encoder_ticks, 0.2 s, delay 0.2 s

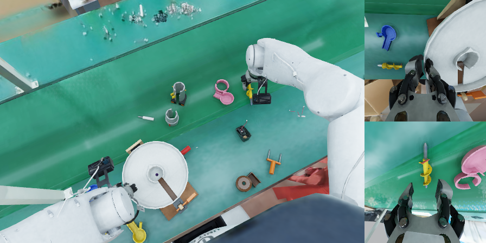R joints 15 -58 -69 -49 -119 -22 -46, 500 -474 59, 0 -17 -98, 44 89 -16, 58. L joints -45 -66 61 -129 -89 33 11, 319 163 150, 26 -2 -97, 3 -100 3, 5. Camera 216 4 910, 29 -14 -95, -44 -90 0
2224,1389,1266,1487,696,1799,1522,58,1537,1293,2743,579,1035,2422,2177,5

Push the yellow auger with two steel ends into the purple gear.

2191,1383,1271,1522,700,1811,1527,58,1537,1293,2743,579,1035,2422,2177,0
